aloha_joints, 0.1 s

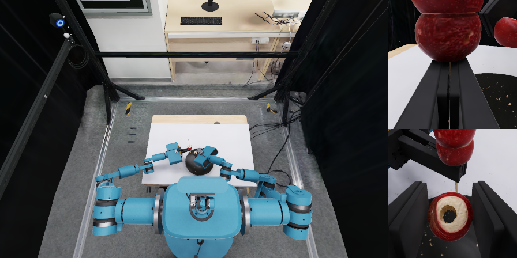R joints 127 -88 14 106 9 -68 -143, 412 28 140, 49 61 -62, 77 -63 -1, 27. L joints -105 -62 164 -83 -1 -29 -21, 448 70 110, 27 -96 0, -96 -27 0, 1. Camera -99 18 1387, 49 2 -87, 1 -100 -1
[-1.839, -1.088, 2.869, -1.456, -0.017, -0.501, -0.371, 0.01, 2.212, -1.538, 0.252, 1.856, 0.150, -1.181, -2.492, 0.38]

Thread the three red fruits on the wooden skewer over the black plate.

[-1.841, -1.088, 2.863, -1.456, -0.018, -0.502, -0.369, 0.00, 2.313, -1.628, 0.321, 1.957, 0.228, -1.389, -2.494, 0.35]
